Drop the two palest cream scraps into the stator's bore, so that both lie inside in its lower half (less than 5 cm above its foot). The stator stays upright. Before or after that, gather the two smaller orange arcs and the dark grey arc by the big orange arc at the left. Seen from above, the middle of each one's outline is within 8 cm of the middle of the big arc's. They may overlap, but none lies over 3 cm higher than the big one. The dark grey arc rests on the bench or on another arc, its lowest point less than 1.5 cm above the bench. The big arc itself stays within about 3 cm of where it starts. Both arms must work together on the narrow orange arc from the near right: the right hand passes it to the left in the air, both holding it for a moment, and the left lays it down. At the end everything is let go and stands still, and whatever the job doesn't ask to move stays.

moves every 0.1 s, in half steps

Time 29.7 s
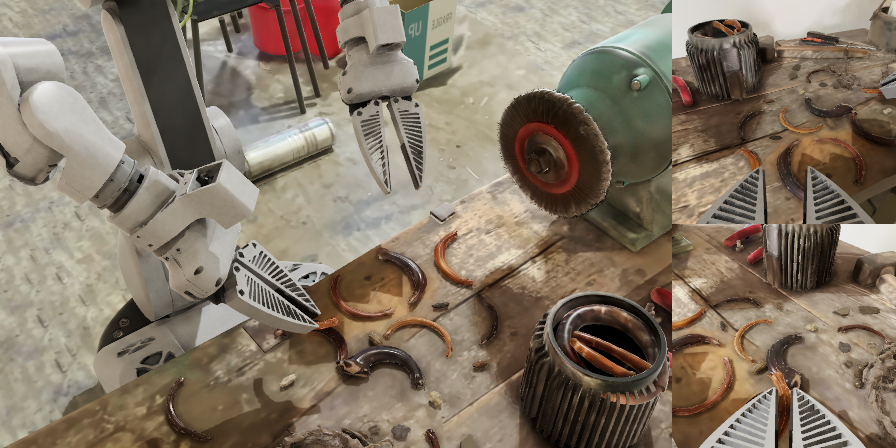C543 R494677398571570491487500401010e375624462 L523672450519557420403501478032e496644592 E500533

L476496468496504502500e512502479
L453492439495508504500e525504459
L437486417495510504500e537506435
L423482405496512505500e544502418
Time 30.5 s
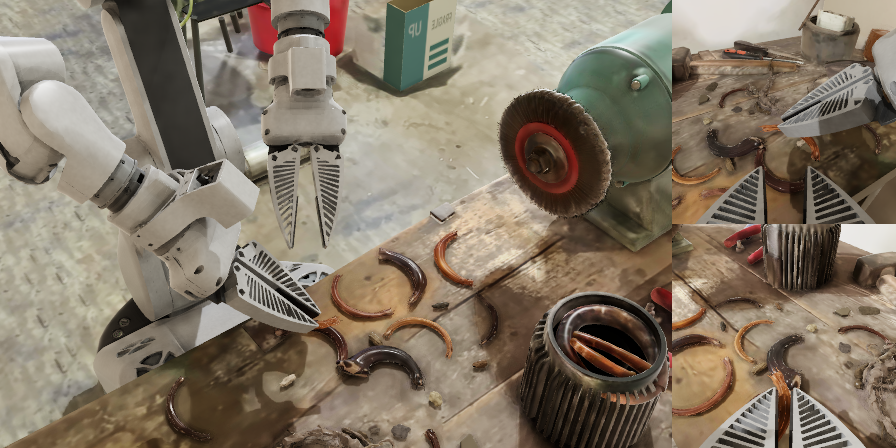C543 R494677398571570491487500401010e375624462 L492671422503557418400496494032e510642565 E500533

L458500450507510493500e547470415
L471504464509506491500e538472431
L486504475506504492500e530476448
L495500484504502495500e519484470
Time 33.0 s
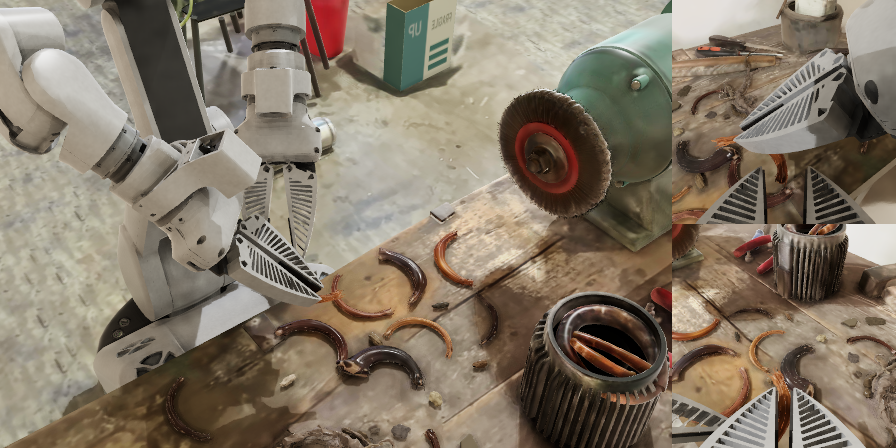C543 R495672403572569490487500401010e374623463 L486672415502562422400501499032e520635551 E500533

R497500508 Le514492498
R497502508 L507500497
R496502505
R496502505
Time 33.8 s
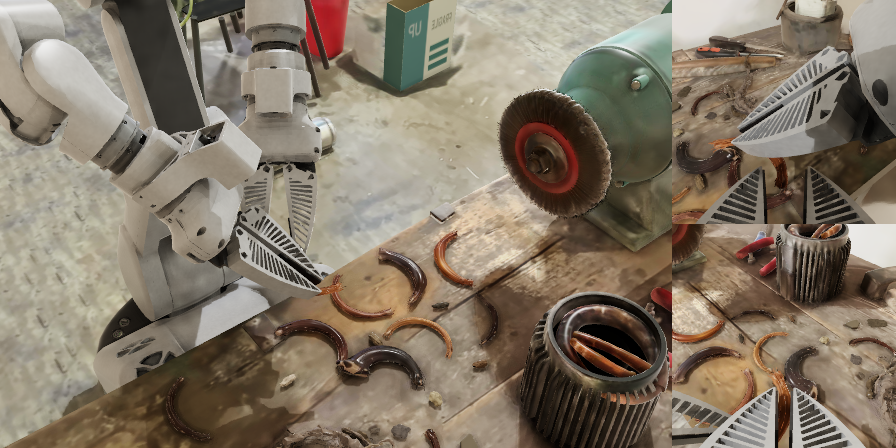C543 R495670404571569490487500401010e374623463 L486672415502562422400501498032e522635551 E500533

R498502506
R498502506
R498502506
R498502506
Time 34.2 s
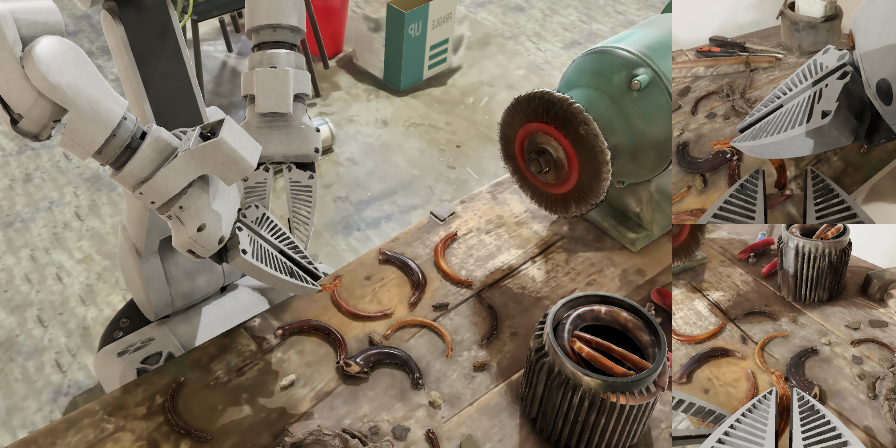C543 R495670405571569490487500401010e374623463 L486672415502562422400501498032e522634551 E500533

R498502506
R499504504
R498504503
R498504503 L500500500500500500495
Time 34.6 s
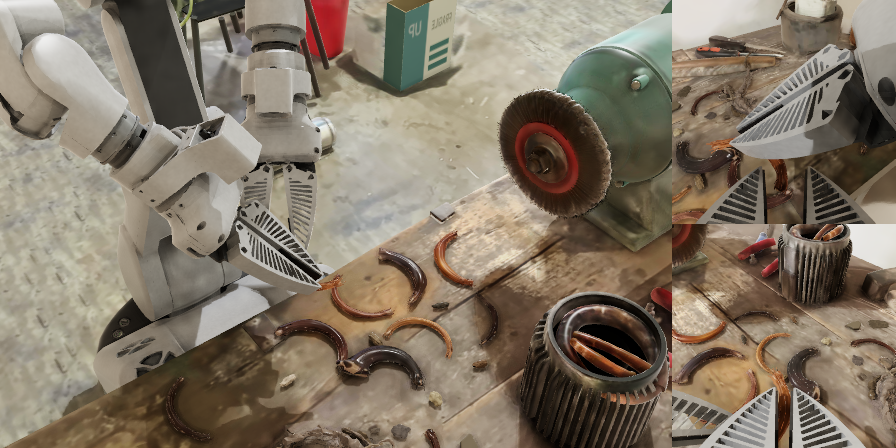C543 R495669405571569490487500401010e373624463 L486672415502562422400501498031e522634551 E500533

R498504503 L500500500500500500495
R500504503 L500500500500500500494
L500500500500500500494
L500500500500500500494
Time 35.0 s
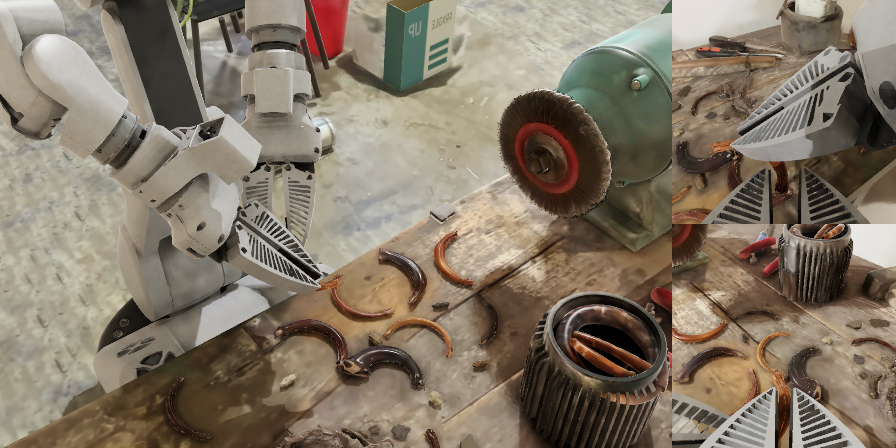C543 R495670405571569490487500401010e373624463 L486672415502562422400501498022e522634551 E500533

L500500500500500500494
L500500500500500500494
L500500500500500500494
L500500500500500500494
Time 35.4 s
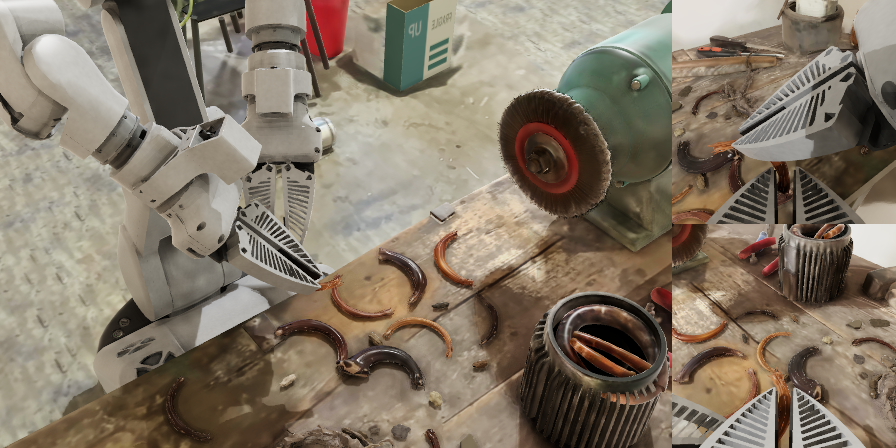C543 R494670405571569490487500401010e373624463 L486672415502562422400501498012e522634551 E500533

L497500500500500500495
L497500500500500500495
L497500500500500500495e508496499
L497500500500502500495e508496499
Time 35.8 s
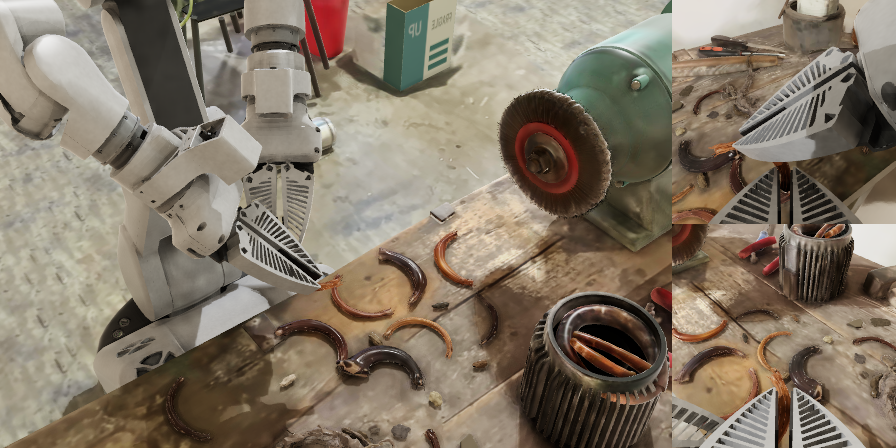C543 R494670406571570491487500401010e373624464 L486672415503562422400502498008e522634550 E500533

L498498499500502500495
L498498499500500500507
hold
hold
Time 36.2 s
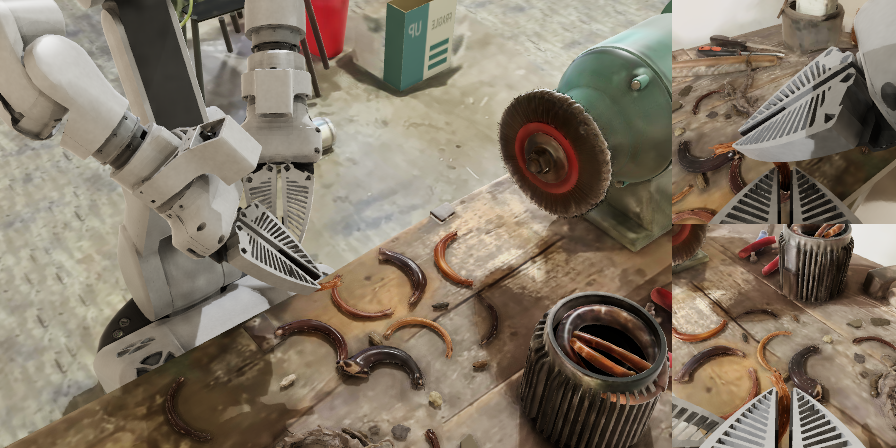C543 R494670405571570490487500401010e373624463 L486672415503562422400502498008e522634550 E500533

hold
hold
R500498500500498500514
R500498500500498500514
R500498497500500500509
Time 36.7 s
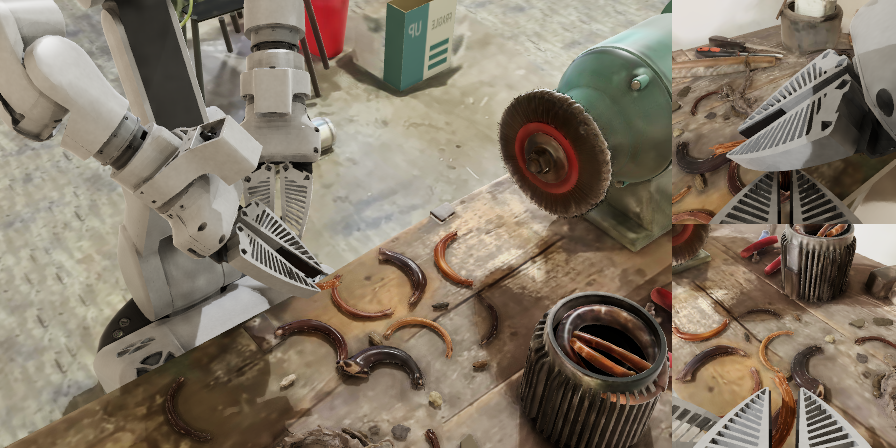C543 R495670406571570491487500401022e373623463 L486672415502562422400501498008e522634550 E500533

R500498497
R500498497
R500498497
hold
R500486497
R500476497
R511454485499498492500
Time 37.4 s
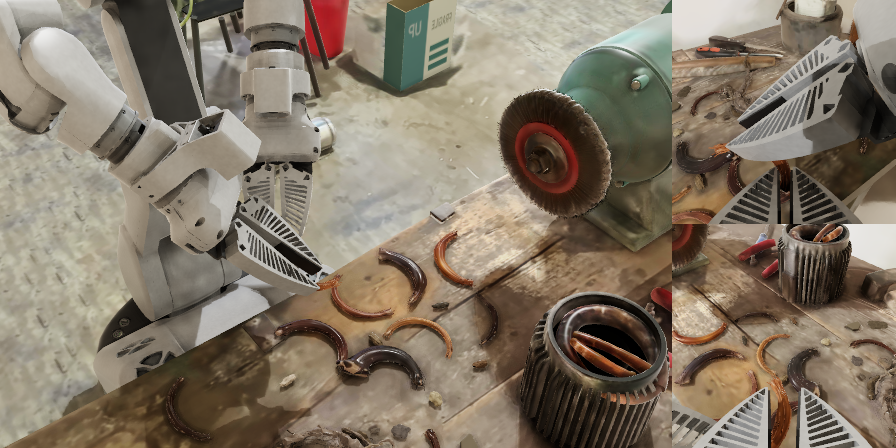C543 R495667405572569491487500401023e374623462 L486672415502562422400502498008e522634550 E500533

R518442471497498483500
R521436461498500479500
R520440465500500480500
R515468483501500488500
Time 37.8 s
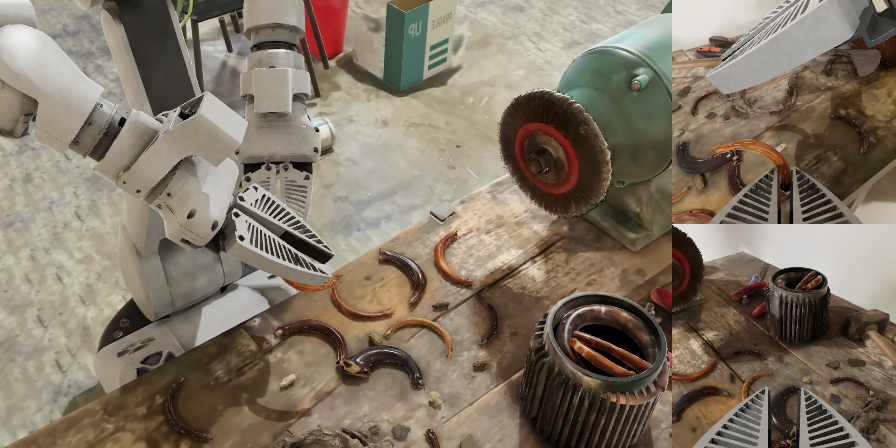C543 R498655397580560489487500401023e374622461 L486672415502562422400502498008e522634550 E500533

R507490497
R504498505
R502498504
R502498504
R504498505
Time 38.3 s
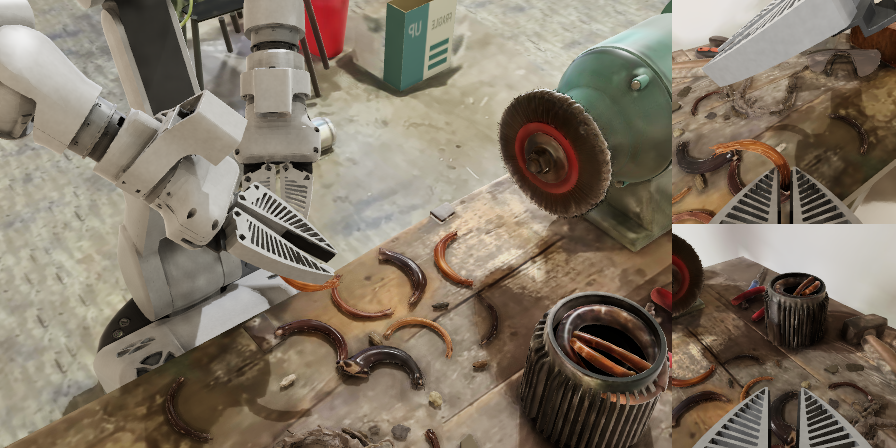C543 R498654397580559489487500401023e374622461 L486672415502562422400502498008e522634550 E500533

R502500504
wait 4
L506502502499496502500e496506509
L527510507495486504500e481520530
L553520519491472506500e458534558
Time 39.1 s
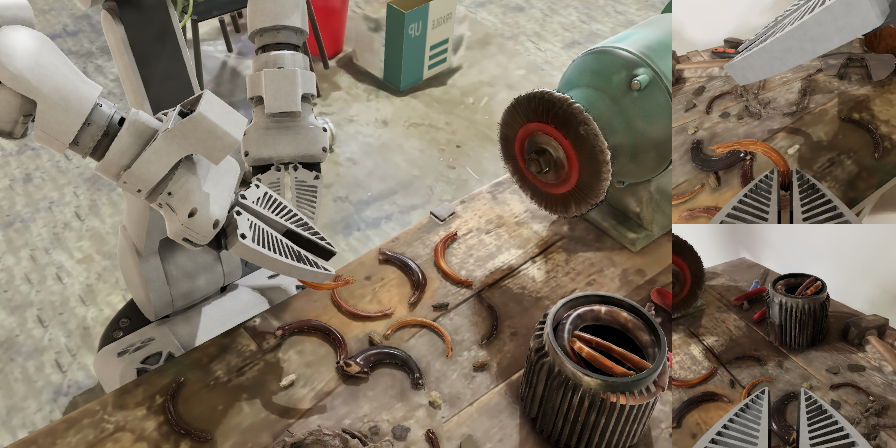C543 R499654397580559490487500401023e374622461 L492673416508560420400501490008e519637555 E500533

L571532539490460507500e434544581
L589542564490454507500e417544601
L602550591492452504500e409536612
L598552613496454499500e409524612
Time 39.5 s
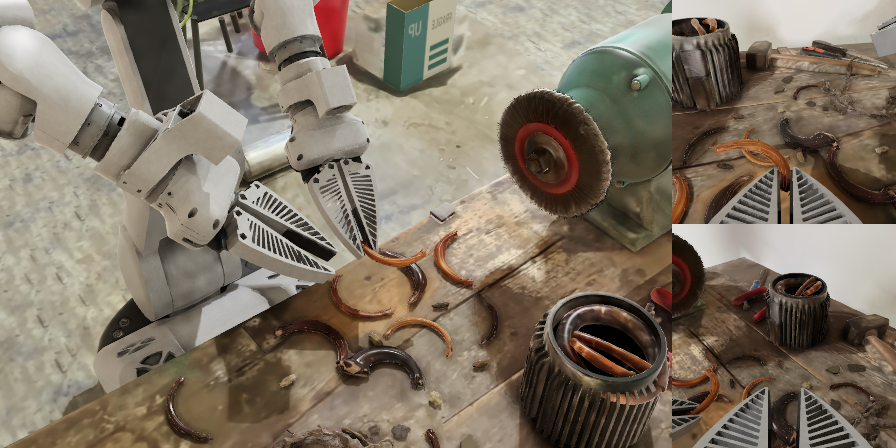C543 R499654397580559490487500401023e374622461 L514679429535554423409499458008e505644573 E500533

L585544618498460496500e416510602
L564534603499468494500e433502582
L535522567500480497500e457498553
L511512530500492500500e481498523
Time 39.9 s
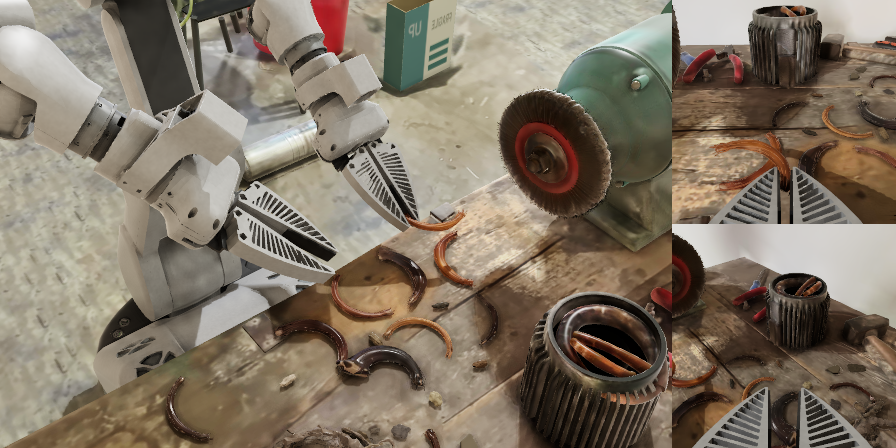C543 R499654397580559490487500401023e374622461 L526684446551551431419502442008e493645587 E500533

L501502508
hold
hold
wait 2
L505510494
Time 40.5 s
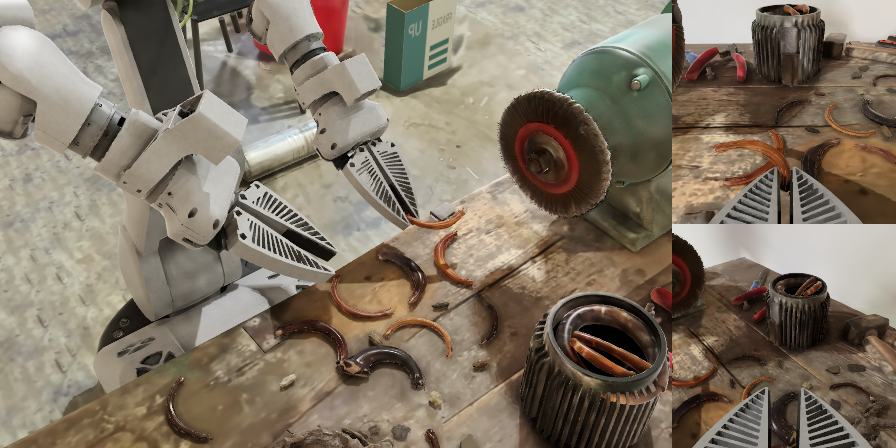C543 R499654397580559490487500401023e374622461 L526685447551551431419502441008e493645588 E500533

L509520491
L511526488
L509522487499502502500
L507518490
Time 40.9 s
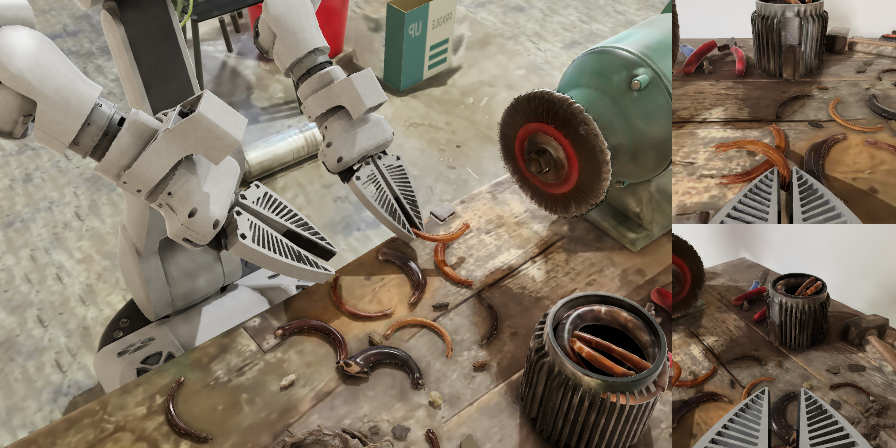C543 R499654397580559490487500401023e374622461 L528689445551551431419502441008e494645587 E500533

L502516494e491500496
L498514496e488502496
L496510499
L497508500
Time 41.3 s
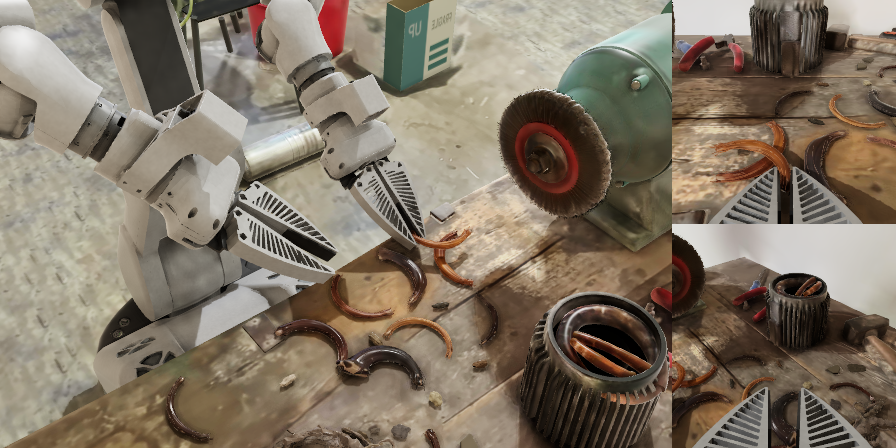C543 R499654397580559490487500401023e374622461 L528691445550551430419501442008e493645587 E500533

L498506499
L498504499502500501514
L498502499500500500514
L498502499500500500509
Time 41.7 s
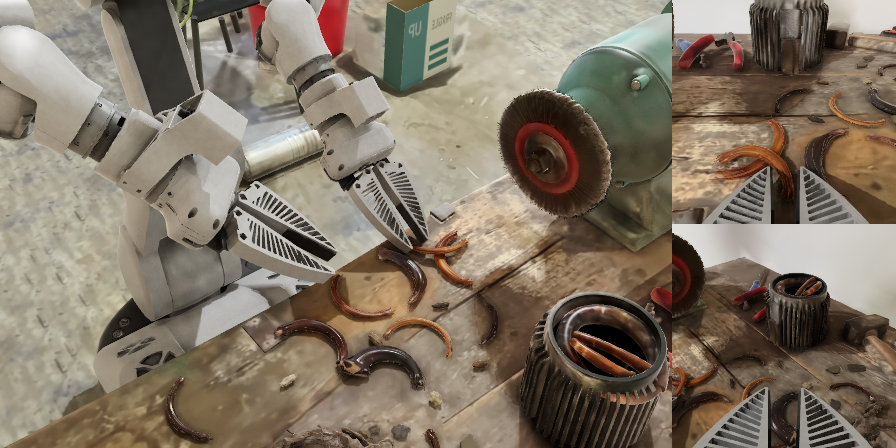C543 R499654397580559490487500401023e374622461 L528692445550551431419501442020e493645587 E500533

hold
hold
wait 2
L500476500
L500452500
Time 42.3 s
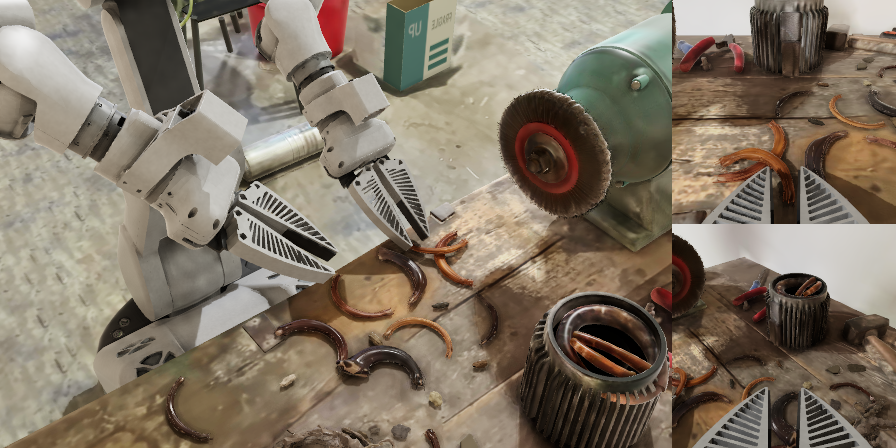C543 R499654397580559490487500401023e374622461 L528689445551552431419502442021e493644588 E500533

L509436529502510501519
L519434558502522501519
L521436580502528501510
L516438581503530502500
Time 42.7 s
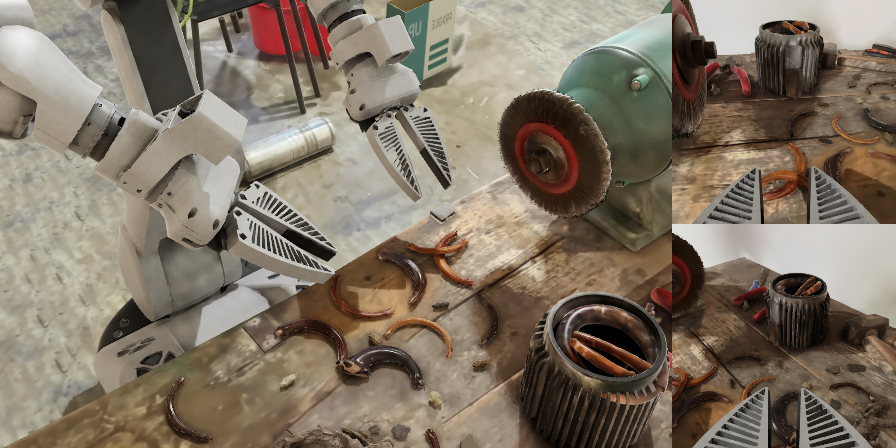C543 R499654397580559490487500401023e374622461 L534674455540552424411500454039e501640601 E500533

L511440580504530501500
L511440580504528501500
L509440580504530501500
L507440579504530501500
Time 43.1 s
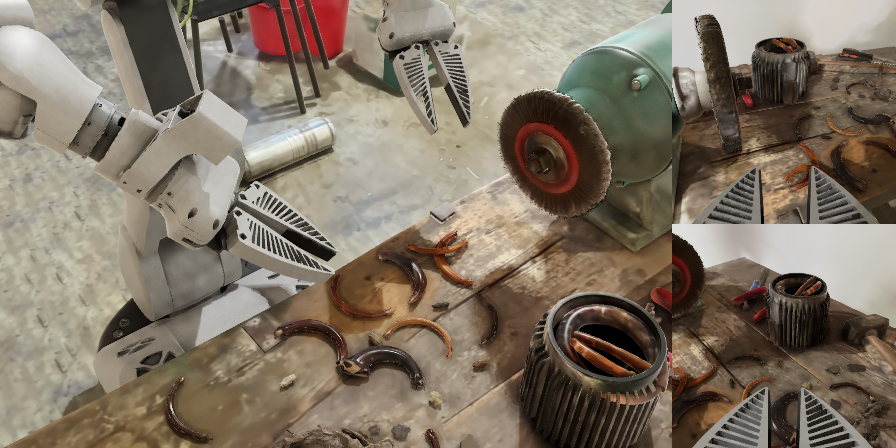C543 R499654397580559490487500401023e374622461 L540660471525553419404501471039e510629618 E500533

L505442578504530501500
L505444578504530501500e537402586
L496472546504518501500e527434552
L488500513504506501500
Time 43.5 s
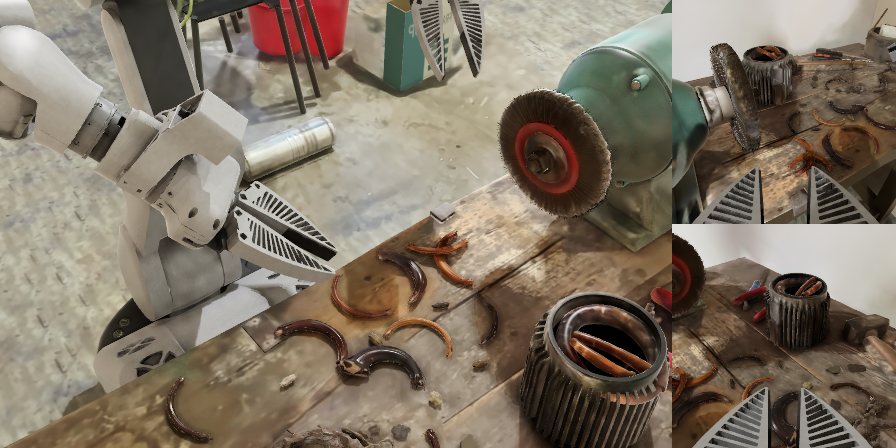C543 R499654397580559490487500401023e374622461 L542651483513555417401502486039e515616631 E500533

L492504501
L493500500
L494498498
L496498499
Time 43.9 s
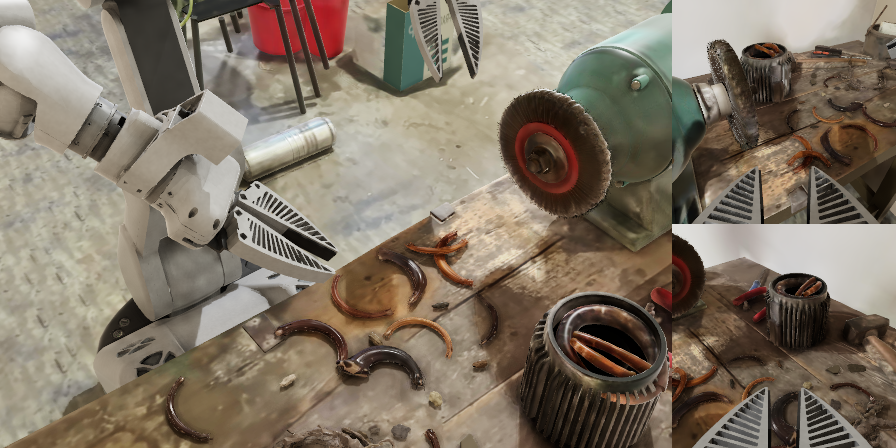C543 R499654397580559490487500401023e374622461 L542651483513555418401502486039e516616631 E500533

L496500499
hold
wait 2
R504506498e503504502
R516526495497504498500e509518514
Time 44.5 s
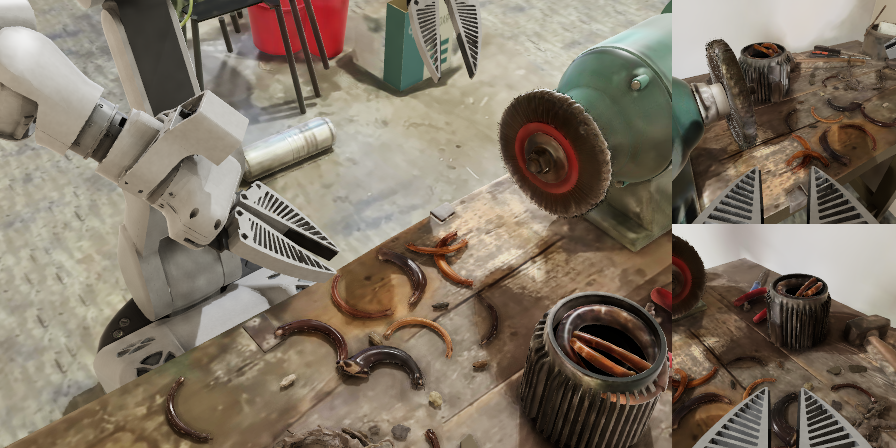C543 R500655397581558489487500401023e375624463 L541651483512555418401501486039e516616631 E500533

R533554492495512496500e518536533
R547578497495518494500e527552552
R556590504494522491500e534562572
R563594516495526489500e540566588
